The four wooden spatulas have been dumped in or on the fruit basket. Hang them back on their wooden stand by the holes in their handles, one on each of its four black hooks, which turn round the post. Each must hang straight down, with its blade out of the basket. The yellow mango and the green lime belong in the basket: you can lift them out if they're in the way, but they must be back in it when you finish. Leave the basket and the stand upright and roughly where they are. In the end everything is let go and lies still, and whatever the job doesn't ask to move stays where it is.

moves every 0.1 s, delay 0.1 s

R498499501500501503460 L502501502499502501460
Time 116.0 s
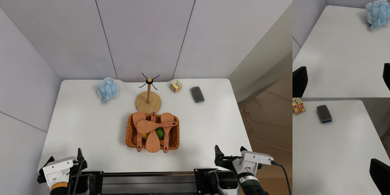C563 R594669281508558581600497492100 L426667273470554579595508530100

R497498502499501505460 L504502503499505502460
R492497505497503512460 L509504507497511505460
R488495508496504517468 L513505511495516507468
R484494511493505521481 L517506514493520509481
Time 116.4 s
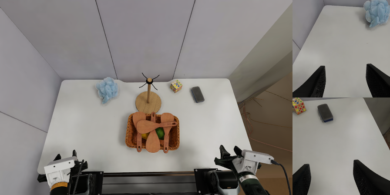C563 R592669282505561579599506489041 L427668274474555579596513523041

R482494512492505522493 L519507516493521509494
R480496514490505521500 L520507517492522510500
R478497515488505521500 L520508517492522510500
R477499517486506519500 L520508517491522510500
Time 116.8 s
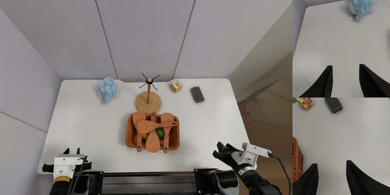C563 R586669285494571570594527481035 L433670279486561578597525498035

R476499518485506518500 L520508517491522509500
R475501518485507516500 L521508517491521509500
R474502519484509515500 L521507517491521509500
R475504520483511514500 L521506517492521510500
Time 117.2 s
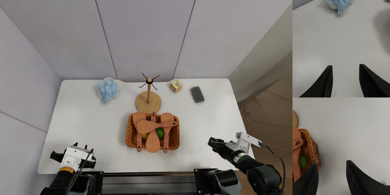C563 R577670289482582555586540469035 L439674283496569572590533472035

R477505521483512511500 L522505518492522509500
R475506522483512510500 L523504518493522509500
R472507522482513510500 L523504519493522508500
R470508522483514510500 L524504519494522508500
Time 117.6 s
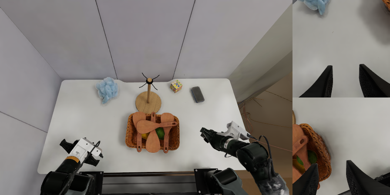C563 R572673294481589541578539451035 L444677288503577564579538451035

R469509522483515509500 L525504520495523508500
R469510522484516508500 L525504520496522507500
R469511523484517507500 L525505521496523507500
R468512523485518507500 L526505520497523507500
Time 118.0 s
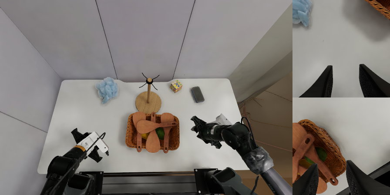C563 R562677300480595525565532431035 L451680293510582556560539430035

R468512523485519506500 L526505520498522507500
R468511523486521506500 L521503516499517505500
R468511523487521506500 L516502513500513503500
R469511521489521505500 L510500508500507501500
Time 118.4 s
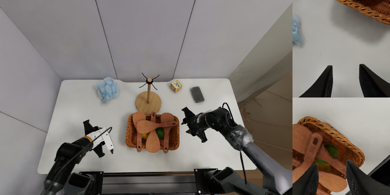C563 R553682307479597512547521414035 L457682298515586549540540417035

R472510519490519505500 L507499505501504499500
R478507515492516504500 L505498503
R482505513494513503500 L504498503
R484504511495511503500 L504498503
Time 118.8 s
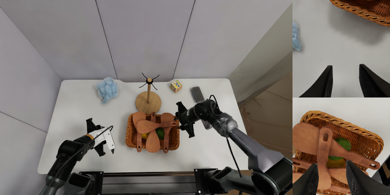C563 R544685312477597506526512404035 L458682299517586548535540415035

R486504510496509502500 L503498503
R488503509497508502500 L502499502
R489503508497507502500 L501499502
R492502506498505502500
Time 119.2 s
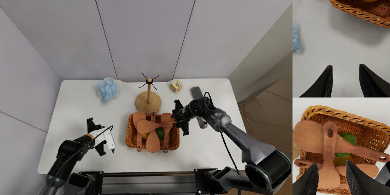C563 R541686314477597504518508402035 L459682299518586549535541416035

R492502506498505502500
R491502506498506502500
R491502506498506502500
R493502505499504501500
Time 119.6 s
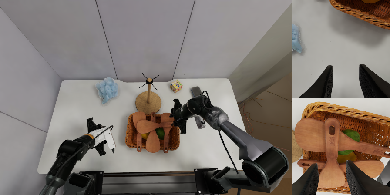C563 R539687315476597503511506401035 L459682300518585549535541416035

R495501503
R496500503
R497500503
R498500503
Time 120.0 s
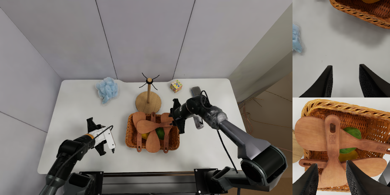C563 R538687316475597503510506401035 L459682300518585549535541416035

R498501502
R498501502
hold
hold
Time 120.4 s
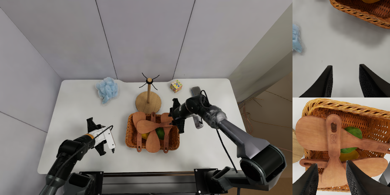C563 R538687316475597503510506401035 L459682300518585549535541416035

hold
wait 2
R497506499499500500500
R493511499498500499500
R487523499496501497500
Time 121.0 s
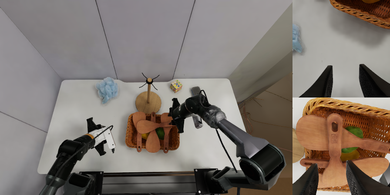C563 R537688316475597503510506401035 L459682300518585549535541416035

R484529498495502496500
R487524499496501497500
R489521500497501497500
R492518500498501497500
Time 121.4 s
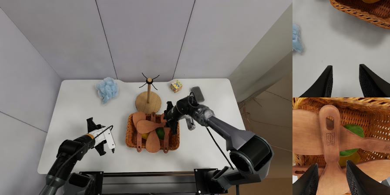C563 R532697315479598497508499400035 L459682300518585549535541416035

R492517500498501497500
R495514500
R497512501
R499510501
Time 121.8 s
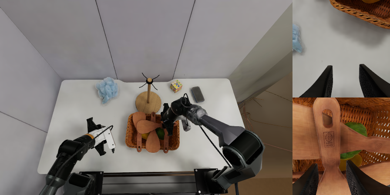C563 R529702315480598496507497400035 L459682300518585549535541416035

R500510501
R501510500
R502508498
R503509497
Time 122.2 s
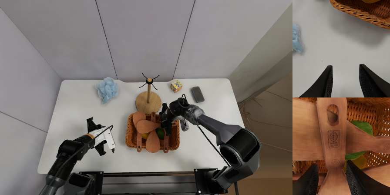C563 R527704316480598497507498400035 L459682300518585549535541416035

R503510496
R504509496
R505507496
R505505496
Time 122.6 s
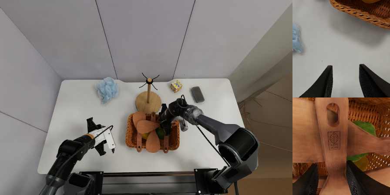C563 R527705316480598497507499400035 L459682300518585549535541416035

R505504496
R505504496
R505504496
R504503496
R503502498
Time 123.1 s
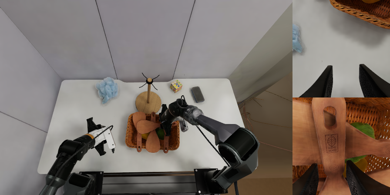C563 R528706315481598496507498400035 L459682300518585549535541416035

R502501499
R502501499
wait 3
R501501500500500499466
R501501500500500499466
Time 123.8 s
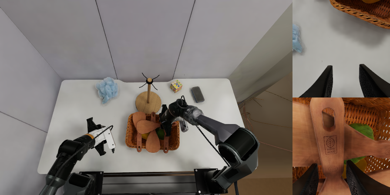C563 R528706315481598496507498400025 L459682300518585549535541416035

R501501500500500500476
R501501500500500500476
R501501500500500500476
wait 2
R501496499
R500492499
R500483500501499500490
R499474501502498500490
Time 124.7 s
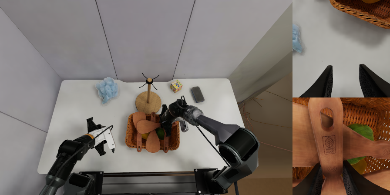C563 R528706315481598497507498400025 L459682300518585549535541416035

R499469503507494502490
R495464506512491504490
R493465507517487506490
R493468506519485506490
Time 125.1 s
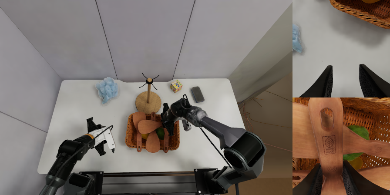C563 R530699315482598502516505401025 L459682300518585549535541416035

R493470507520484506490
R493470509521484506490
R493470509522484506490
R493470509522483506490
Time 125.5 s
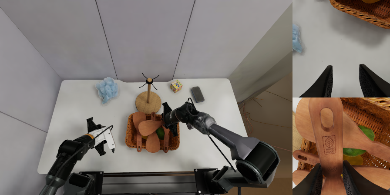C563 R530693316477596515530522407025 L459682300518585549535541416035

R493470509522483505490
R493469510522484505490
R493469510523484504490
R493469510523484504490
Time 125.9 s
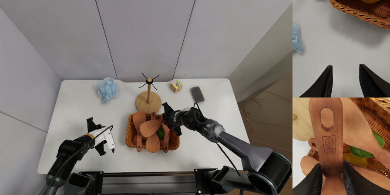C563 R530687318469590531547543423025 L459682300518585549535541416035

R493469511524484503490
R493469511524484502490
R493468511524485502490
R493468511524485501490
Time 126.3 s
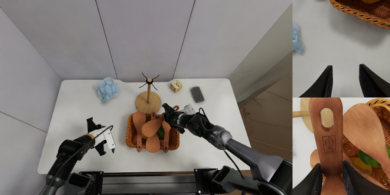C563 R530681320462581544559558443025 L459682300518585549535541416035

R493468511524485501490
R493468511525485500490
R494468512525486499490
R495468513525487499490
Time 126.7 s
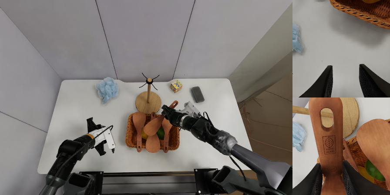C563 R529677322456572554568566468025 L459682300518585549535541416035

R496468513525487498490
R496469513525487498490
R497469515526488497490
R497470516526488496490
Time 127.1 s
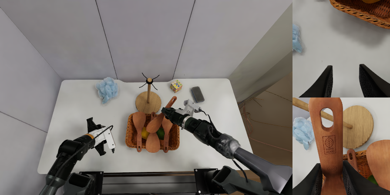C563 R529672325451561562575566494025 L459682300518585549535541416035

R497470516526489495490
R498471516526489495490
R498472516525490494490
R498474517525490494490
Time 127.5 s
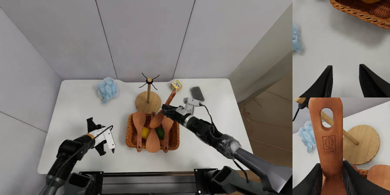C563 R529669329446550568579558520025 L459682300518585549535541416035

R498477518525491493490
R498481519524491492490
R499486520524491491490
R500488522523492491490
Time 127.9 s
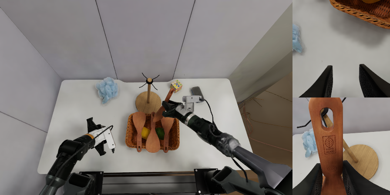C563 R529666333443540572581544539025 L459682300518585549535541416035

R500492524523491489490
R500496525523491488490
R500499523519492490490
R499499520516494493490
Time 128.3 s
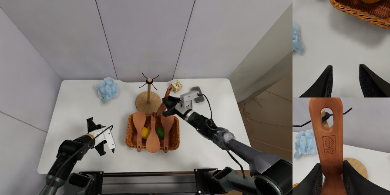C563 R529670340440533573580520556025 L459682300518585549535541416035

R499498518512496495490
R499496516511497497490
R499493514509498498490
R499490513509498499490
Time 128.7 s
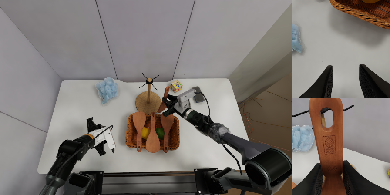C563 R529675343439532572578510562025 L459682300518585549535541416035

R499489513508499500490
R499489513508499500490
R499489514507499500490
R498487513507499501490
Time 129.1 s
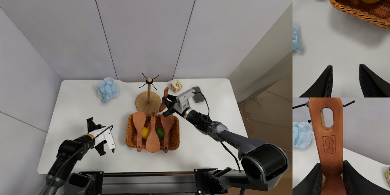C563 R530677344438533572577506564025 L459682300518585549535541416035

R498484512507500502490
R498482511507500503490
R498481510506501503490
R498481510505501503490
